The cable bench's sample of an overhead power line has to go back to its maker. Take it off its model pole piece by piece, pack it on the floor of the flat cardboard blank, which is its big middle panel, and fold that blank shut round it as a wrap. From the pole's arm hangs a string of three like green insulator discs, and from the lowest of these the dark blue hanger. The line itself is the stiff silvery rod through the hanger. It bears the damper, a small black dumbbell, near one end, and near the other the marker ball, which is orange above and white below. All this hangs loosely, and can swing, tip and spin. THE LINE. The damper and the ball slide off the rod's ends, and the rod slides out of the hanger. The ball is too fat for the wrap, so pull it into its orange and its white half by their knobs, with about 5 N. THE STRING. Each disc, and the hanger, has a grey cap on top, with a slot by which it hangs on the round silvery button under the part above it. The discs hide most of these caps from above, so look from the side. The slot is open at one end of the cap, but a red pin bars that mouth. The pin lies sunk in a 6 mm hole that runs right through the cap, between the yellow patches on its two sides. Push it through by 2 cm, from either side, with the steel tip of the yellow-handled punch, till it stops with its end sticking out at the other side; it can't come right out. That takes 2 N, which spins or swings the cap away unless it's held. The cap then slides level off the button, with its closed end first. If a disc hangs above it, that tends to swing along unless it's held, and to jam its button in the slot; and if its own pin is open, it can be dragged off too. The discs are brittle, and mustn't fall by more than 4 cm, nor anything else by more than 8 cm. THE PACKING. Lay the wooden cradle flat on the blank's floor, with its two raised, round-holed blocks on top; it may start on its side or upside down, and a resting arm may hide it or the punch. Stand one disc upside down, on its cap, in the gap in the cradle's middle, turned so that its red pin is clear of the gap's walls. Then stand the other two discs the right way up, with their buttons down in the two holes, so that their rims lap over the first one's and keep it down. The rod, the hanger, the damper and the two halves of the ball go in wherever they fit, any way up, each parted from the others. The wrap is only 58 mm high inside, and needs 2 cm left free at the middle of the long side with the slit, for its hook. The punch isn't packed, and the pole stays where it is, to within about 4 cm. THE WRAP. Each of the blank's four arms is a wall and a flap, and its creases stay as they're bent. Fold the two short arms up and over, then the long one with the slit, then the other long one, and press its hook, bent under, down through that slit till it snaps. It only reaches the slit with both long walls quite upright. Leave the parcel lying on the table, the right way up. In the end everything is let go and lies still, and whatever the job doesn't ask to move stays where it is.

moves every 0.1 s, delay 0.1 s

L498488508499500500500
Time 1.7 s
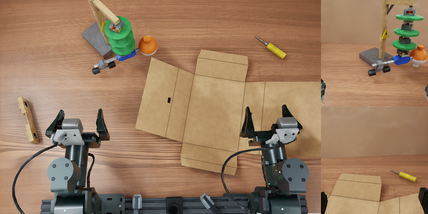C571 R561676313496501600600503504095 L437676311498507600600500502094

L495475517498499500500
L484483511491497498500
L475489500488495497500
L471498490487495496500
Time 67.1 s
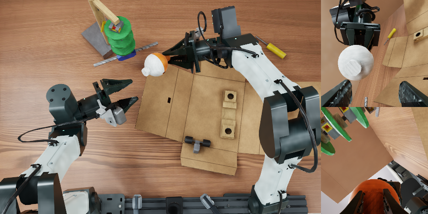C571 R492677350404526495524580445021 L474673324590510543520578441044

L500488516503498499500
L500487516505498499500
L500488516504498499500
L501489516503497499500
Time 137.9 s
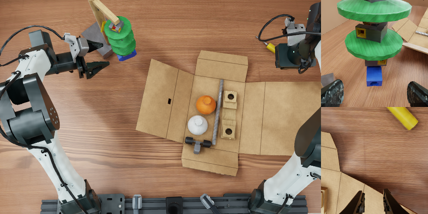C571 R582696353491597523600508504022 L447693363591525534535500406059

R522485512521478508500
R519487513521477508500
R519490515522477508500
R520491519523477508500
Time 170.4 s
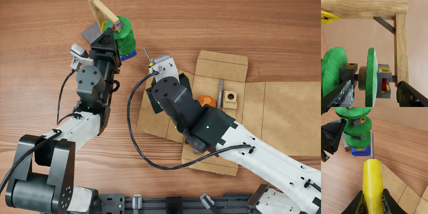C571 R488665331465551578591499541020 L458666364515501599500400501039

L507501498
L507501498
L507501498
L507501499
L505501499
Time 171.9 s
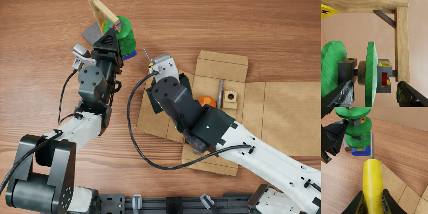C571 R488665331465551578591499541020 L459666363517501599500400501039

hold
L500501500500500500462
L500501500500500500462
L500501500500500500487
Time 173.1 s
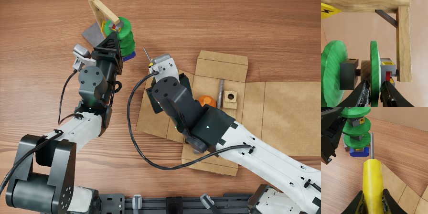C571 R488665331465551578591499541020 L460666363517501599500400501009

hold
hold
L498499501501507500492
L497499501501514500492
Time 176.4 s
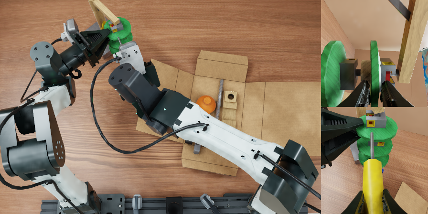C571 R469664340468551580593499537020 L457666365578501563500400501009

R497499502 L499499502
R498500501 L499499502
L499499502
L498498502
L498499502
L499499502
L499499502
L499499502
L499499502
R499500504 L498500502
R498501507 L498500502
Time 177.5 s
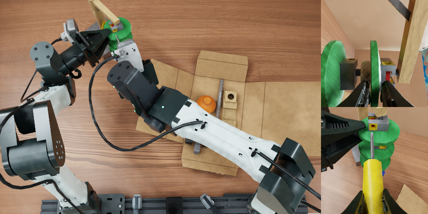C571 R468663341468551580592499538020 L457666365578501563500400501009

R498501507 L499500502
R498501506 L499500502
R498501506 L499500502
R498501506 L499500502
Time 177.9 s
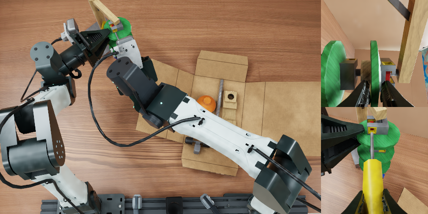C571 R468664343468551580592499538020 L457666365578501563500400501009

R498502506 L499500502
R497502506 L498500502
R497501504
R498500502
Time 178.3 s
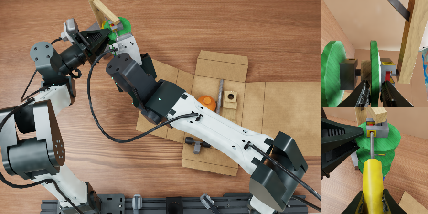C571 R467664346468551580593499538020 L457666365578501563500400501009

hold
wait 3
R499501504
R497501507
R497501507
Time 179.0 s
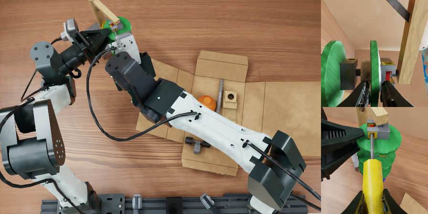C571 R466664346468551580592499538020 L456666365578500563500400500009

R497501507
R497501507
R497501507
R497501507
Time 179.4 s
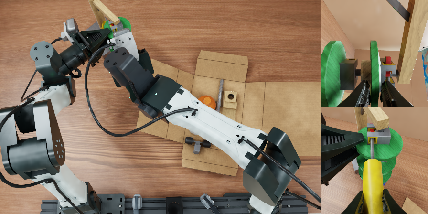C571 R465664349468551580593499538020 L456666365578500563500400500009

R497501507
R497501508
R498501505
R499501503
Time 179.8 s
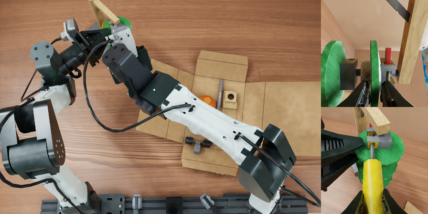C571 R464664351468551580593499538020 L456666365578500563500400500009

R499502503
R499502503
R499501503
R499502503
R499501503
R499502503
R499502503
R499502503
R499501503
R499502503
R499501503
R502502496
R505502489
R508502482
R510502475
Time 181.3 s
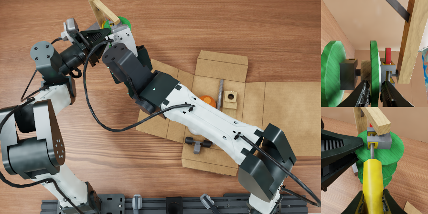C571 R465664351468551580593499538020 L457666365578500563500400500009

R518501465
R520501455
R517501462
R517500461
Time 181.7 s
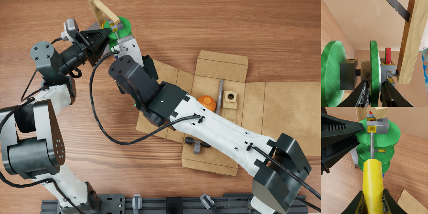C571 R468665343467551579592498540020 L457666365578500563500400500009

R521500459
R519500464
R514498476500503502490
R512501487500503501490
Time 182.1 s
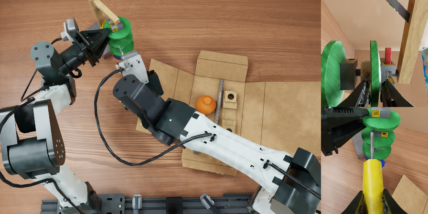C571 R471664333466551579592498540020 L457666365578500563500400500009

R510505490
R509504490
R515509498500494500490
R522517506500487500490
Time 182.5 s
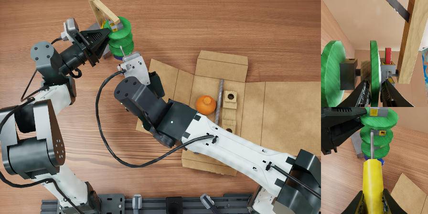C571 R472664333467551579592498540020 L457666365578500563500400500009

R527524511499479498490 L501500499500500500529
R527528511499475496490 L500500499500500500529
R521529507499470496490 L500501499499500500519
R516529503499468497490 L501501499
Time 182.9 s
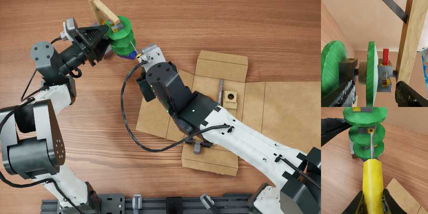C571 R481670342455549575586500552019 L456666365577500563500400500036

R514528502499467498490 L490501499499498500500
R512530500498466498490 L479501500499495500500
R512537500497465497490 L469502501499493500500
R511539500498465498490 L464502501499492500500
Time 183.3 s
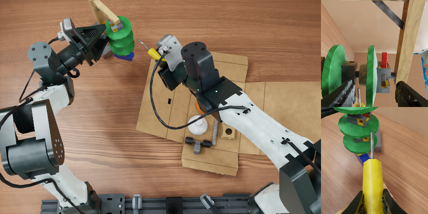C571 R489677349439550561570499571020 L453666366575500566500400500036

R510532501499465499490 L476509495502494507500
R508521504501466501490 L489515488505495514500
R508514507503466503490 L498519483509496521500
R509513508504466504490 L500523479511496524500
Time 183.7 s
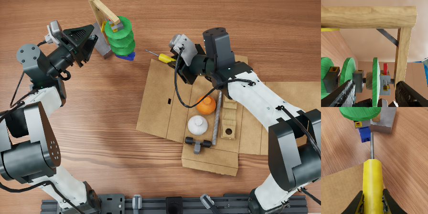C571 R496690354427556538548502588020 L445667366570503572506400498036

R503506500505474505490 L499526479512496526500
R496497494507483505490 L499529479511496527500
R492491489505489505490 L500529480511496527500
R492492489502493504490 L501528480512496527500
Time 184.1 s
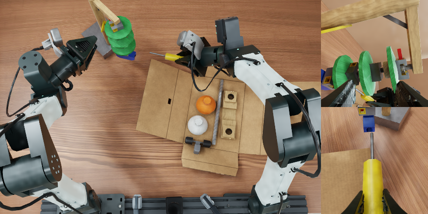C571 R500694358420554525529500596020 L445672361564511576530405488036

R493494490500495503490 L503530481511496527500
R494496491499496502490 L504531482509496526500
R494496492499497502490 L507531484509496526500
R495496492498497502490 L508530485509496526500
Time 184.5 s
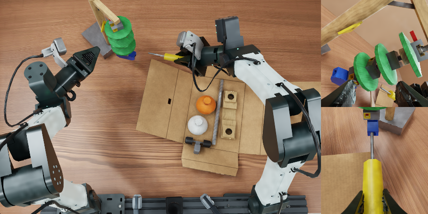C571 R500693357418553523527498596020 L444677357557516581551416481036

R495497491498497502490 L509531486509496527511
R495497491498497502490 L509530487508496527511
R495498491498497502490 L510530488508495526514
R495498492498497502490 L510530489508495526509
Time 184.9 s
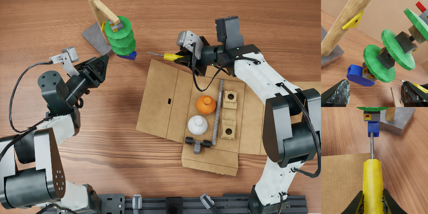C571 R500693357418552523526498597020 L447684354548520586573437474049

R495498491498498502490 L510533490506495526513
R495498492498498502490 L510537491505494526509
R495499491498498501490 L510542491504493526513
R495499491498498501490 L510545491502493526509
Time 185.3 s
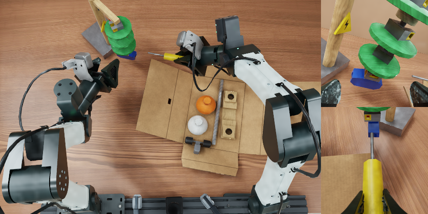C571 R500693357418552523526498597020 L452686354539516591587462469066

R495499492498498502490 L508545491501492526513
R495499491498498502490 L507542491501492525509
R495499491498498501490 L503538491499494520500
R495499491497498501490 L500535494496495515505
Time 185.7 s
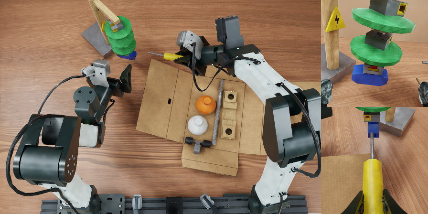C571 R500693357418552523526497597020 L457692354530514594595485472081

R496499491497498501490 L499530497495497511505
R495499491497498501490 L501527499495498508500
R495499491498498502490 L503523501496499507500
R495499491498498502490 L504519503497500506500
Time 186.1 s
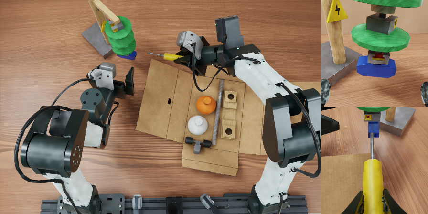C571 R500693357418552523526498597020 L456697355524517596597494477085

R495499491497498501490 L505517503498501506500
R495499491497498501490 L505518503497501505500
R495499491497498501490 L505518500496501504500
R495499491498498502490 L504517497496501503500
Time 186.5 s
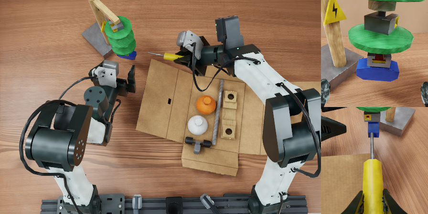C571 R500693357418552523526498597020 L457698357522516596597498478085

R495499491498498501490 L503516496496501503500
R495499491497498501490 L503516495496502503500
R496499491497498501490 L503516495496502502500
R495499491497498501490 L503516495495502502500
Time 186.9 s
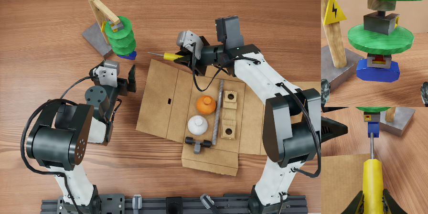C571 R500693357418552523526498597020 L457698357521516596598499478085

R495498492498498502490 L503517495495502502500
R495498492498498502490 L503517495495502502500
R495499491498498502490 L503517495495502502500
R495499491498498501490 L503517495495502502500
R495499491497498501490 L503517495495502502500
R496499491497498501490 L503514495496502502500
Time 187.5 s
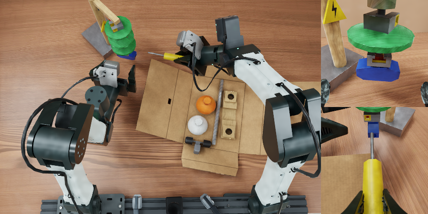C571 R500693357418552523526498597020 L457699357521517596598499478085

R495499491497498501490 L503510496497502501500
R495499491498498502490 L502508496497501501500
R495498492498498502490 L502507496
R495499491498498501490 L502506496
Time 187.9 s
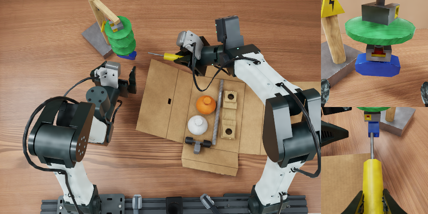C571 R500693357418552523526498597020 L457701357522518596598500478085

R495499491497498501490 L501504497
R495499491497498501490 L501504497
R495499491498498501490 L501504497
R495498492498498502490 L501503497
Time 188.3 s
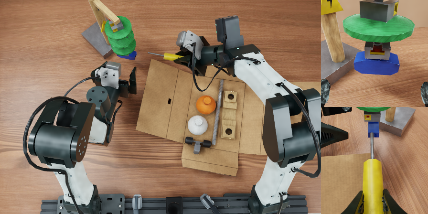C571 R500693357418552523526498597020 L458701357522519596598500478085

R495499491498498501490 L501503497
R495499491497498501490 L501503497
R495499491498498501490 L501503497
R495499491498498502490 L501503497
R495499491498498502490 L501503497
R495499491498498501490 L501502497
R495499491497498501490 L500502497
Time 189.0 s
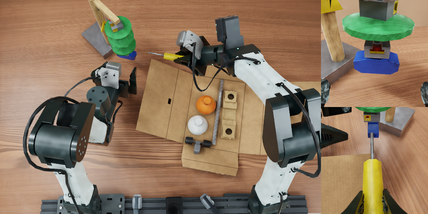C571 R500693357418552523526497597020 L458701357522519596597500478085

R496499491497498501490 L500502497
R496499491497498501490 L500502498
R495499491497498501490 L500502498
R495498491498498502490 L500502498
R495498492498498502490 L500502498
R495499491498498501490 L500502498
R495499491498498501490 L500502498
R495499491498498502490 L501502502500501500500
R495499491498498502490 L502502506
R495499491497498501490 L502502509500502500500
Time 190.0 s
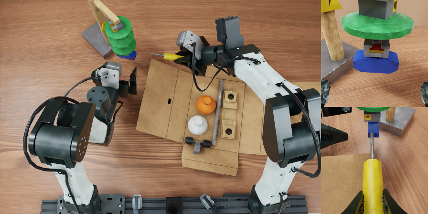C571 R500693357418552523526498597020 L458702357522520596597500478085

R496499491497498501490 L502500509
R496499491497498501490 L503497511501503499500
R495499491498498501490 L503497512501503499500
R495498491498498502490 L504498514501503500500
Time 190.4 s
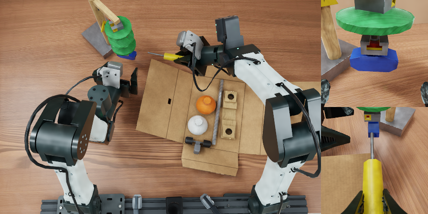C571 R500693357418552523526498597020 L459703358524521595597500476085

R495499491498498502490 L503498514
R495499491498498501490 L501497511
R495499491497498501490 L500497508
R496499491497498501490 L499496507
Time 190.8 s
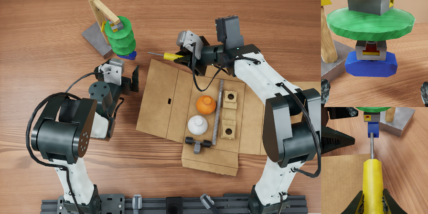C571 R500693357418552523526497597020 L460703360525522594597500474085

R496499491497498501490 L499497506
R495499491498498502490 L499496506
R495498492498498502490 L499497506
R495499491498498502490 L499496506
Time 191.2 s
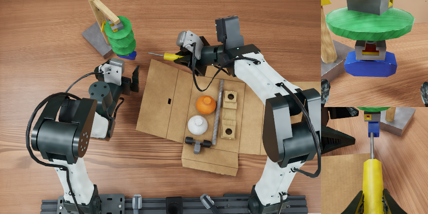C571 R500693357418552523526498597020 L460704360525522594597500474085

R495499491497498501490 L499497506
R495499491497498501490 L499496506
R496499491497498501490 L499496506
R495499491498498502490 L499497506
R495498491498498502490 L499496507
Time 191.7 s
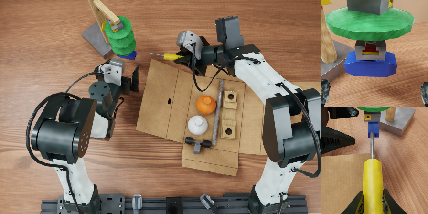C571 R500693357418552523526498597020 L460704360525522594597500474085

R495499491498498501490 L499496506
R496499491497498501490 L499496506
R496499491497498501490 L498496509502501499500
R495499491497498501490 L497496512503501499500
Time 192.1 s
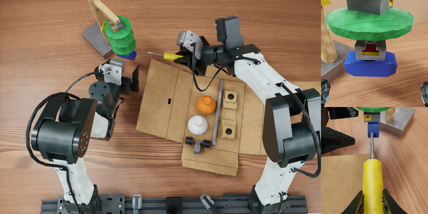C571 R500693357418552523526498597020 L460704360526522594596500474085

R495498492498498502490 L497496511503501499500
R495498492498498502490 L496495509
R495499491498498501490 L497494508
R495499491498498501490 L497493508
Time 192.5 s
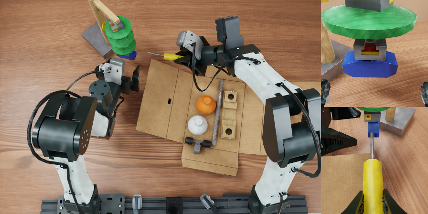C571 R500693357418552523526498597020 L460704361527522594596500473085

R495499491498498502490 L497494505
R495499491498498502490 L498494502502499500500
R495499491497498501490 L498495502
R495499490497498501490 L497495502
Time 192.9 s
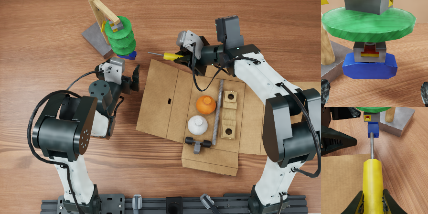C571 R500693357418552523526497597020 L460704361527521594596500472085

R495499491497498501490 L497495502
R495499491497498501490 L498495502
R495499491498498501490 L498495502
R495499491498498502490 L497495502
R495499491498498502490 L497495502
R495499491497498501490 L498495502
R496499491497498501490 L498495502
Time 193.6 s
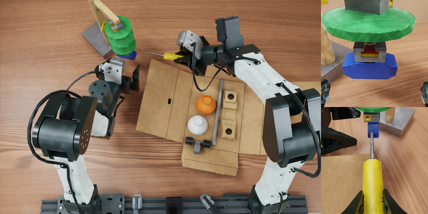C571 R500693357418552523526497597020 L460704361527521594596500472085

R495499491497498501490 L498495502
R495499491498498501490 L497495502
R495499491498498502490 L497495502
R495499491498498502490 L498495502
R495499491497498501490 L498495502
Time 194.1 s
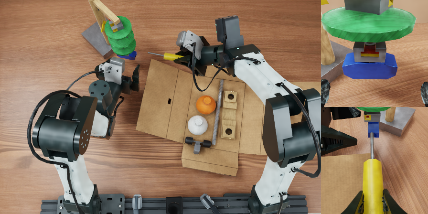C571 R500693357418552523526498597020 L460704361527521594596500472085

R496499491497498501490 L498495502
R495499491497498501490 L498495502
R495499491498498501490 L498495502
R495499491498498501490 L498495502
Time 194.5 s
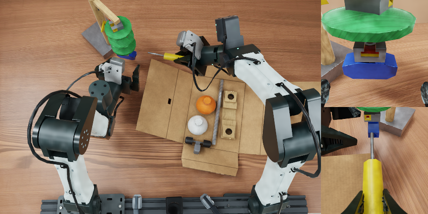C571 R500693357418552523526498597020 L460704361527521594596500473085

R495499491497498501490 L498495502
R495499491497498501490 L498495502
R495499491498498501490 L498496502
R495499492498498502490 L498496502
R495499491498498502490 L499497501
R495499491498498501490 L499497501
R495499491497498501490 L499497501
R495499491497498501490 L501498508
R495499491497498501490 L501498513
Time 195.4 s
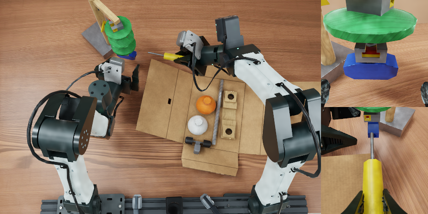C571 R500693357418552523526498597020 L460704361527521594596500473085

R495499491498498501490 L502498517
R495499491498498502490 L501502512
R495499491498498501490 L501507510
R495499491497498501490 L501511509
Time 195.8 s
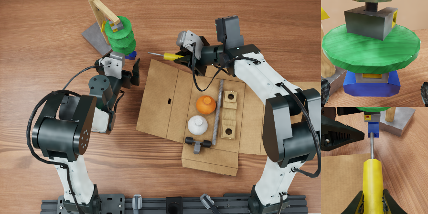C571 R500693357418552523526498597020 L461701365527518595596501473085

R496499491497498501490 L501512510
R495499491497498501490 L501512510
R495499491498498502490 L501512510498499500500
R495499492498498502490 L501512509
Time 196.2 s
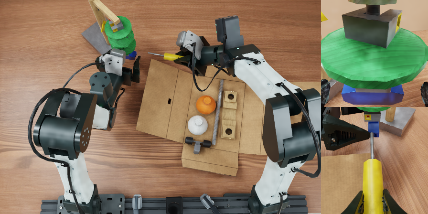C571 R500693357418552523526498597020 L461701368527518595596501473085

R495499491498498501490 L500512506
R495499491497498501490 L500512504
R495499491497498501490 L500512503
R496499491497498501490 L500512503
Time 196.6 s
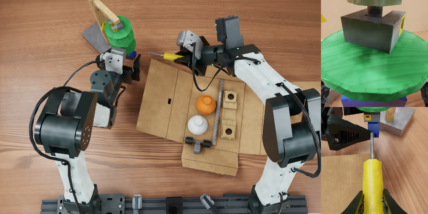C571 R500693357418552523526498597020 L461701369527518595596501473085

R495499491498498502490 L500512502
R495498492498498502490 L500512502
R495499491498498501490 L500509501
R495499491497498501490 L501507501
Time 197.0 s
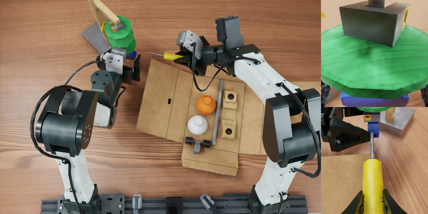C571 R500693357418552523526498597020 L461702369526519595596501473085

R496499491497498501490 L501507501
R495499491497498501490 L501507501
R495498492498498502490 L501507501
R495498492498498502490 L501507501
R495498491498498502490 L501507501
R495499491498498502490 L501507501
R495499491498498501490 L501507501
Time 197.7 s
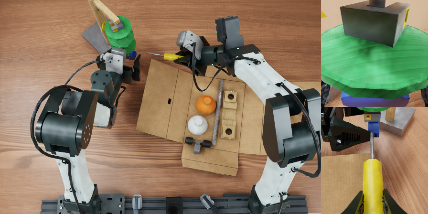C571 R500693357418552523526498597020 L461702370526519595596501473085

R496499491497498501490 L501505501
R496499491497498501490 L501502501
R495499491497498501490
R495498492498498502490
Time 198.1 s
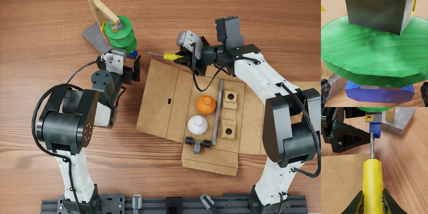C571 R500693357418552523526498597020 L461704370526520595596501474085

R495498492498498502490
R495499491498498501490
R495499491498498501490 L501500500500500500460
R495499491498498502490 L500500500500500500460
R495499491498498501490 L500500500500500500460
